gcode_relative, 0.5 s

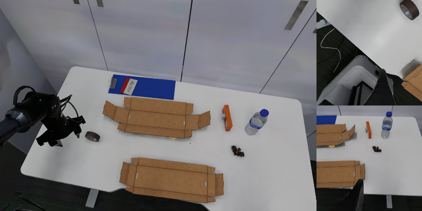R 97 -299 374, 78 5 -62, 7 -100 1, 100. L 253 333 251, -2 3 -100, 71 -71 -3, 51. Camera 17 -16 958, 51 10 -85, 19 -98 0

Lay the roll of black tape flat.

T2 G91 G1 X44.3 Y3.8 Z-54.3 A-0.1 B0.6 C18.8 S50.1
